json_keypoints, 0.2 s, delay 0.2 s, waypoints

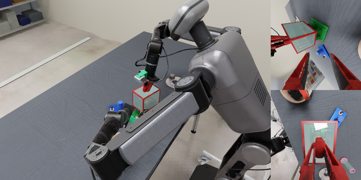R 302 11 191, 7 24 -97, 96 -28 0, 20. L 306 176 138, 23 -76 -61, 8 64 -76, 51. Camera -140 808 906, 42 -66 -63, -84 -54 0
{"right": {"points": [293.7, -17.9, 307.4, 282.9, 16.6, 191.3, 321.3, 5.2, 191.2]}, "left": {"points": [278.5, 266.7, 211.3, 308.7, 198.9, 110.6, 303.1, 153.3, 164.6]}}

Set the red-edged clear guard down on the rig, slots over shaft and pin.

{"right": {"points": [291.7, -18.6, 288.3, 290.5, 13.1, 172.1, 309.7, 7.6, 172.1]}, "left": {"points": [278.9, 266.5, 212.0, 308.9, 198.9, 111.1, 303.3, 153.3, 164.7]}}
